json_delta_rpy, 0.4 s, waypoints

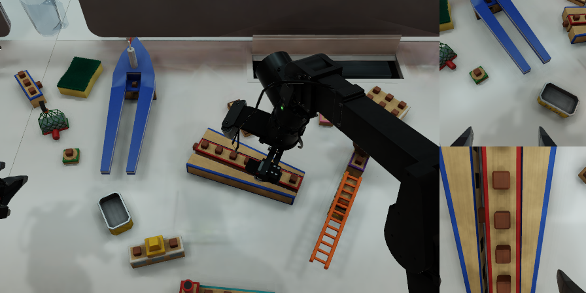R 420 -88 73, 8 15 -99, 92 -39 1, 87. L 306 322 188, 67 -37 -64, -48 -88 1, 47. Camera -3 -8 719, 57 2 -82, 3 -100 0

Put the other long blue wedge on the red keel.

{"right": {"position": {"x": -2.9, "y": -6.2, "z": -7.0}, "rotation": {"roll": -0.1, "pitch": 0.6, "yaw": 0.4}, "grip": 1.00}, "left": {"position": {"x": 0.5, "y": 0.8, "z": 0.3}, "rotation": {"roll": -0.2, "pitch": 0.1, "yaw": -0.1}, "grip": 0.54}}
